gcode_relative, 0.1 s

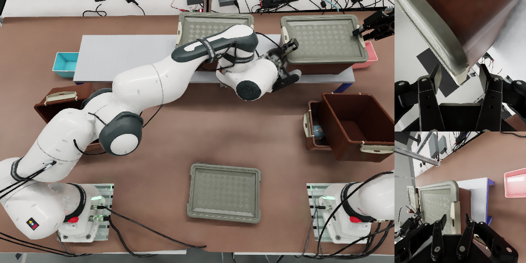R 584 -563 294, 2 65 -76, -2 -76 -65, 55. L 546 -284 294, 75 -53 -40, 1 62 -79, 56. Camera -43 32 1036, 32 2 -95, 0 -100 -3

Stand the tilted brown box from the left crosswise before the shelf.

T1 G91 G1 X0.0 Y-3.2 Z4.1 A0.0 B0.0 C0.0 S56.1
T2 G91 G1 X-4.6 Y1.7 Z1.1 A0.0 B0.0 C0.0 S56.1
